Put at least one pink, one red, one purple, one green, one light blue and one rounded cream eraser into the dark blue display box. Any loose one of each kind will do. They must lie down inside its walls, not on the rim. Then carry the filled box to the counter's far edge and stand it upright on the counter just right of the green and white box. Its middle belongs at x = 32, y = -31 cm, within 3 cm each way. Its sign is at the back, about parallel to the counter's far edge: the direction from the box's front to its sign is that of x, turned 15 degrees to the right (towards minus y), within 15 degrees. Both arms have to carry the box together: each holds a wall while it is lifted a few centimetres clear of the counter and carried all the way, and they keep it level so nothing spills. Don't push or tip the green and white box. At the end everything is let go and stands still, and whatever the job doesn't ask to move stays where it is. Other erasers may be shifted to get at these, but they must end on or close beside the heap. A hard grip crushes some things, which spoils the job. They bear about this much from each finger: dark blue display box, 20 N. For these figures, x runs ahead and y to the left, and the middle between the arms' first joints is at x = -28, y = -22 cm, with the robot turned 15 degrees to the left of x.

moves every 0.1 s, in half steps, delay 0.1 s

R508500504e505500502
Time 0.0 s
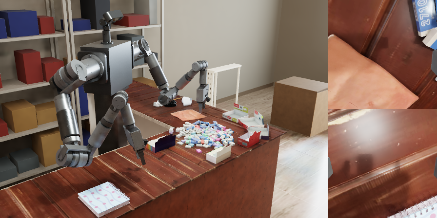C520 R474688597526596493533484407080e412677585 L562696785499600498466498406080e512675811

R531502515506500498500e519502512 L501496497
R561506529511500496500e537504525 L501496496
R591510546518502496500e556504539
R609512561520502497500e573500550
R624512579520500497500e585494561
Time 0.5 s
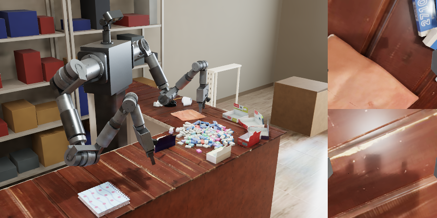C520 R485689602527596500531492405080e418678589 L562696785499600498466498406080e512675811

R633514595519498500500e592488569
R639514612518496502500e600478579
R638514625514494504500e600470585
R626516634508492504500e593462590
R615514638503490503500e585458591
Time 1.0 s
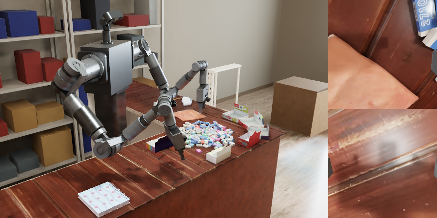C520 R523695629524596516532508405080e443673610 L562696785499600498466498406080e512675811

R600514639499488504500e579452591
R580512629494488502500e566450585
R566510621490488501500e554452581
R551508603490490501500e545454573
R538506584489492500500e534462560
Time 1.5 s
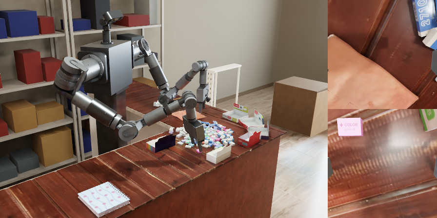C520 R544700660518597514539506408080e461661630 L562696785499600498466498406080e512675811

R525504563491492499500e522472543
R515500535495494498500e511484526
R508496516e504494511
R504498505
hold
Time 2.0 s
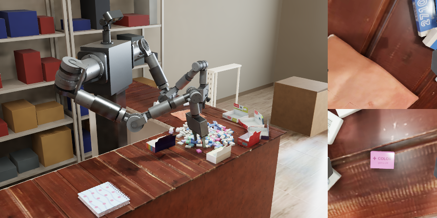C520 R548702671518598510543501410080e465656639 L562696785499600498466498406080e512675811

hold
hold
hold
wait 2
R497508499500502500465
R494516496500504500465
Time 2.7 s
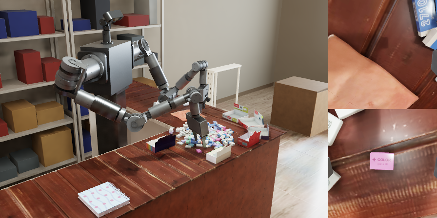C520 R549702671518598510543501410071e465656639 L562696785499600498466498406080e512675811

R492520496500504500483
R492522496500504500495
R494524496
R495526498
R497526499
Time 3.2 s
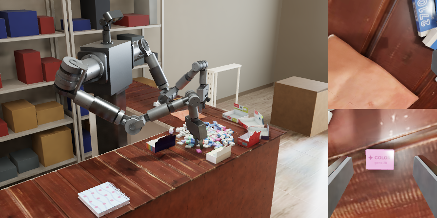C520 R548707670519598509540501408046e463659639 L562696785499600498466498406080e512675811

R498524501
R498522501
R498522501
R500518500
R499514498
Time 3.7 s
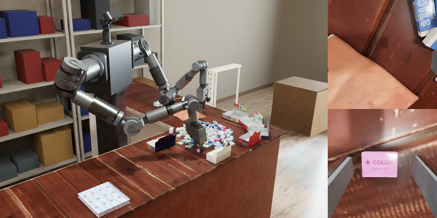C520 R548712671519598509540501408046e461661639 L562696785499600498466498406080e512675811

R499506498501500502478
R498502501501500502478
R501498502500500500491
hold
hold
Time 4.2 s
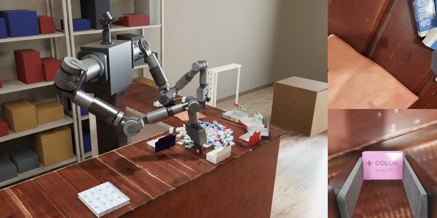C520 R548713670519598509540501408027e461661639 L562696785499600498466498406080e512675811

hold
R500490500500500500507
R500478500
R500458500e511488488
R500444500e514482486
R488440502499514496500
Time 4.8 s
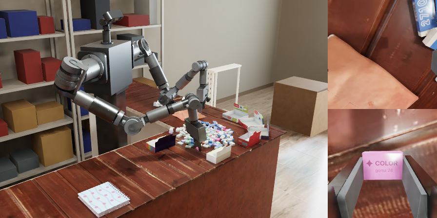C520 R547710671518598510540502408027e462660639 L562696785499600498466498406080e512675811

R471442508499528496500
R465444515499530496500
R461448516501530497500
R459448517501530497500
R459448515499532496500
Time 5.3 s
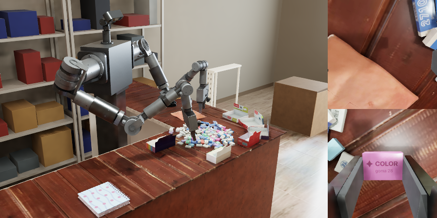C520 R539693672521598503515500401027e462660641 L562696785499600498466498406080e512675811

R465454515499526498500
R469456515501524497500e505492507
R482474509501514497500e506494498
R498492501
hold
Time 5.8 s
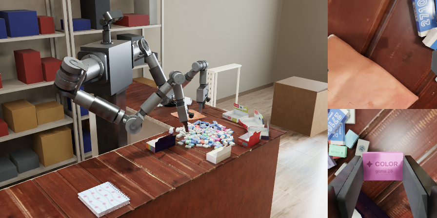C520 R531684675523597499494500400027e462660644 L562696785499600498466498406080e512675811

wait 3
R498500501e500500500
R493498505500506500500e500500500
R484498510500512500500e500500500
R478498514500516500500e499502498
R472500516503522501500e499502498
R466500518503526501500e499502498
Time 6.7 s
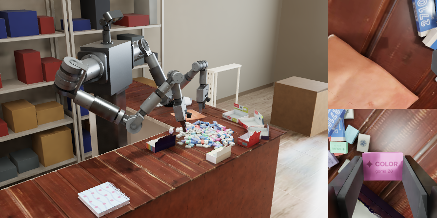C520 R527684677522597497483500401027e462660644 L562696785499600498466498406080e512675811

R462500518500526500500e499502498
R456500520500528500500e499504498
R454502519500532500500e499504498
R452504515497532499500e499504498
R450506514497532499500e499504496
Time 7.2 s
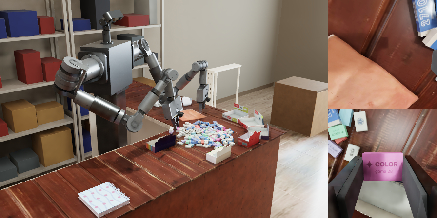C520 R517684681520598492458501409027e461661643 L562696785499600498466498406080e512675811

R449506512497530497500e499504496
R452506509497528497500e499504496
R455508505497528497500e499502498
R458508502497526497500e499502498
R464506500497520497500e499502498
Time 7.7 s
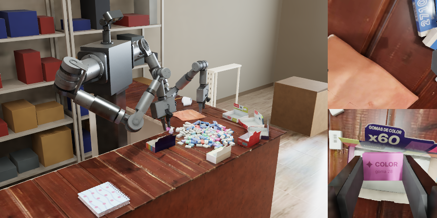C520 R503686684518597483431500428027e461662642 L562696785499600498466498406080e512675811

R470504500497516497500e499502498
R478504499497512497500e500500500
R489502500497506499500e500500500
Re500500500
hold
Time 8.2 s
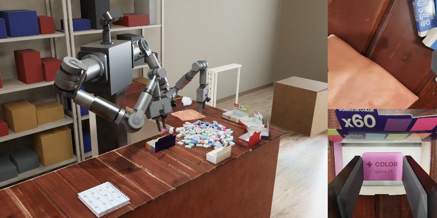C520 R497687684518596479423500436027e461662642 L562696785499600498466498406080e512675811

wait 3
R499510503
R499520503
R501524502
R501526502
R500528500
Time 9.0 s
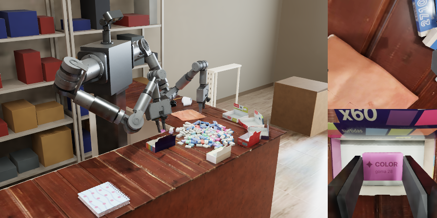C520 R497690685518596479424500435027e460664642 L562696785499600498466498406080e512675811

R498528501
R498526501
R499526503e498504488
R501526502e499504485
R499526498
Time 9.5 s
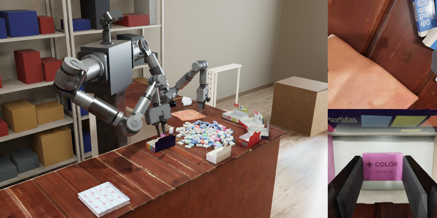C520 R497697685518596479424500435027e457666640 L562696785499600498466498406080e512675811

R500524500
R500526500
R498526501
R498526501
R499526498
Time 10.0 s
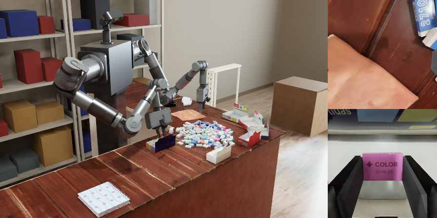C520 R498703686518596479424500435027e455668639 L562696785499600498466498406080e512675811

R501526496
R501526496
R499526498
R499522498
R497518499
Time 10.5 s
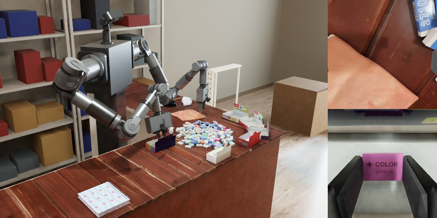C520 R498710685518596479424500435027e453671638 L562696785499600498466498406080e512675811

R499510498500500500514
R499504498500500500508
hold
hold
hold
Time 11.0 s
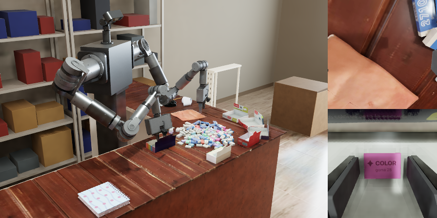C520 R498711685518596479424500436036e452671637 L562696785499600498466498406080e512675811

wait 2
R499488503
R499478503
R501460508502498499500
R502446512503496501500
R511440524503482503504
R518440534504470505500
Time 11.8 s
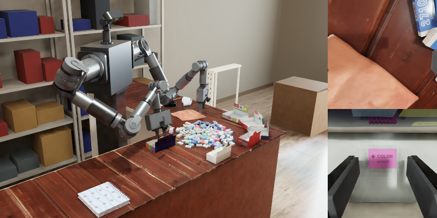C520 R498703686517597480426499433037e456668639 L562696785499600498466498406080e512675811

R522440537504468505500
R522440537504470505500
R522440537504470505500
R520440538505468507500
R518444534504472505500
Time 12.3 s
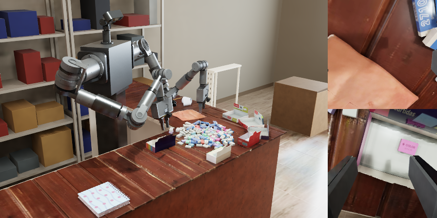C520 R502690695516598488446499416039e464658643 L562696785499600498466498406080e512675811

R516452528503476503500
R510472518501486502500
R504490505
hold
hold
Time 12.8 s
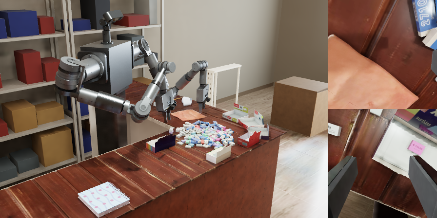C520 R505681701514599493462499408039e469650646 L562696785499600498466498406080e512675811

hold
R511504500503498501500e500500500
R534516505503494503500e498502501
R559532505504492505500e498502505
R578548498506488504500e498504505
R587560488504486505500e497506503
R582570475501486504500e496504506
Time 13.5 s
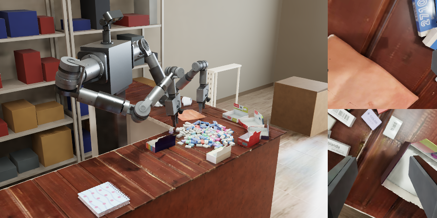C520 R516687701513599497469501405039e469650647 L562696785499600498466498406080e512675811

R568570471499486504500e495506504
R551562471499488504500e497504503
R529538481499492503500e498502501
R508516493e498502501
hold
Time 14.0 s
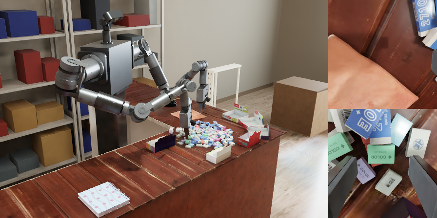C520 R533702695510599498481500402039e468651648 L562696785499600498466498406080e512675811

hold
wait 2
R499508503
R498516505
R497518503
R496516501
